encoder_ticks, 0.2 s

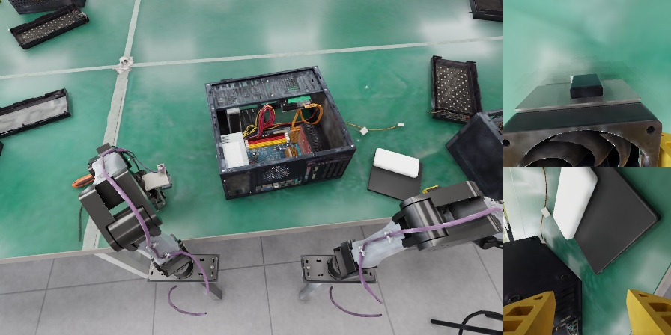R joints -82 102 67 -66 -53 -13, 171 -486 109, 78 23 -59, -57 -16 -81, 48. L joints 36 88 53 -56 8 101, 210 355 48, 8 -13 -99, -90 -43 -1, 73. Camera -164 1 876, 50 3 -86, 1 -100 -3
1118,3214,2813,1299,1444,1898,48,2460,3051,2652,1413,2144,3193,73

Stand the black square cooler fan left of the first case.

1118,3214,2813,1299,1444,1898,48,2460,3062,2646,1421,2129,3199,93
